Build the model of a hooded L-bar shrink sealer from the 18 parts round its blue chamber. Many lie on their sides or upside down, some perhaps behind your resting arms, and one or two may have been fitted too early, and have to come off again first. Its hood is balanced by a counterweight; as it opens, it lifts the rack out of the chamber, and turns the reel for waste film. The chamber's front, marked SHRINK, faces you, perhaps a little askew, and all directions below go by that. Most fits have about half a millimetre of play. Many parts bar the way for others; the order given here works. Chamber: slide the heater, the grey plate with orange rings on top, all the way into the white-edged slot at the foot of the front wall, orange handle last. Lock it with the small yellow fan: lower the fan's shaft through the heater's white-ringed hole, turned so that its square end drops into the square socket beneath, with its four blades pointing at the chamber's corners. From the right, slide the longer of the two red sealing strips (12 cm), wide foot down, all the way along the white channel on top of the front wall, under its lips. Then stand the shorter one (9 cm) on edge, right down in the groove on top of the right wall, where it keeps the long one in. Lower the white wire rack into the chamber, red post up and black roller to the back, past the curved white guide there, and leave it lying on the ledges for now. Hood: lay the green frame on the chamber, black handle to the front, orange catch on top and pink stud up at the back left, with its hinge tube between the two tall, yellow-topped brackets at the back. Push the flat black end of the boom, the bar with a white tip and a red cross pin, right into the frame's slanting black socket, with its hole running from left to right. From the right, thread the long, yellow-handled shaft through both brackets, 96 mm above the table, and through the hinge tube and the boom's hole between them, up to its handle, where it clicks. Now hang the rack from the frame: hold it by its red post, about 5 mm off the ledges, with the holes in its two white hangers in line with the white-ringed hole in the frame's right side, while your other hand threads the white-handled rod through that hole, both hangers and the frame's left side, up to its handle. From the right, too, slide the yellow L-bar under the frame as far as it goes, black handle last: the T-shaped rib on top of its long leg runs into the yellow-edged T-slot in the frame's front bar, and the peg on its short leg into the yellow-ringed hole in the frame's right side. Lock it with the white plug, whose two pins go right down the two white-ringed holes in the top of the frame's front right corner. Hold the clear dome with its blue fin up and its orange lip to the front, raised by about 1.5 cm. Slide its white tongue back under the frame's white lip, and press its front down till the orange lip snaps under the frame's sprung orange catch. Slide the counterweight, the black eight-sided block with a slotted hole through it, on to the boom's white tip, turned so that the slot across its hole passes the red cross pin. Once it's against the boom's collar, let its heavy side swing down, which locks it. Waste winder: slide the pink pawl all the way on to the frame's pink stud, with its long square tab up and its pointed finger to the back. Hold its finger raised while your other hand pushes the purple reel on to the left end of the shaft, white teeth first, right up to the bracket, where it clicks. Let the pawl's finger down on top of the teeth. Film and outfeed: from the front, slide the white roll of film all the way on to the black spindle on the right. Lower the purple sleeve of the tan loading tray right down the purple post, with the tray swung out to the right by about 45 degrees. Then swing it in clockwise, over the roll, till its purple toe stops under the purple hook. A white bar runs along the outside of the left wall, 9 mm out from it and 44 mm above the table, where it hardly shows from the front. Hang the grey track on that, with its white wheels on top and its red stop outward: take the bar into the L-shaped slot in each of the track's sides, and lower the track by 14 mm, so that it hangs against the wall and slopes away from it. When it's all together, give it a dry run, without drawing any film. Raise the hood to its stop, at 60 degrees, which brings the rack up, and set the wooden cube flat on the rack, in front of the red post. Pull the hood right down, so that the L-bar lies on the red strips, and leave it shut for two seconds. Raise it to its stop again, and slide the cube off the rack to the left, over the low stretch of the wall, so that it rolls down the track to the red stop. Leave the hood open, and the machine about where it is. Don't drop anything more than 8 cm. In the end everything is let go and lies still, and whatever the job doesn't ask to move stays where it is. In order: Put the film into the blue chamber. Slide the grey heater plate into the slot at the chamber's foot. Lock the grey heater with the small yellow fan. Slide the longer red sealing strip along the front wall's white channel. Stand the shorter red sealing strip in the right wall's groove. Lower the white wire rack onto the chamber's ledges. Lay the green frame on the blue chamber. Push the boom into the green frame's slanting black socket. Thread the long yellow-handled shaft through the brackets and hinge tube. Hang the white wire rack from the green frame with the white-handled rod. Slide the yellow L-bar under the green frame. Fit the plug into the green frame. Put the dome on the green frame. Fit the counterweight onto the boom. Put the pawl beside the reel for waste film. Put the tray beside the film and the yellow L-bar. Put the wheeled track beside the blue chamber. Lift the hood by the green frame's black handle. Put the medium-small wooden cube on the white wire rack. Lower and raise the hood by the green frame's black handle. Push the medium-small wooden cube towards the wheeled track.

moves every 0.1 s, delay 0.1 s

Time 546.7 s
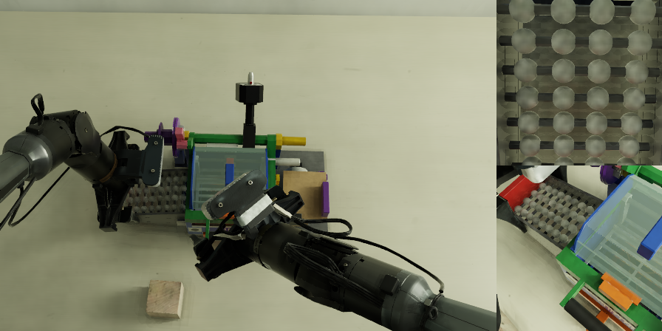C565 R500671309453574547577508564098 L462705328526596500499500400080

L499503498
L499503498
L500500500
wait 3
L500500500500500500515
L500500500500500500515
